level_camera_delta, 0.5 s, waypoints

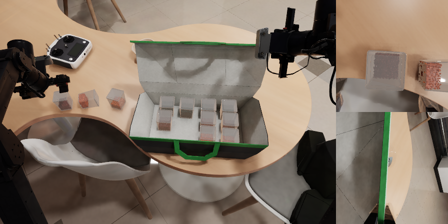R 261 433 529, -43 59 69, 6 -74 67, 5. L -429 592 507, -7 93 37, 98 0 19, 75. Camera 704, -3 82 57, 100 4 0

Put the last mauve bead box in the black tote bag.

R500500500500500500495 L502500500500502499501
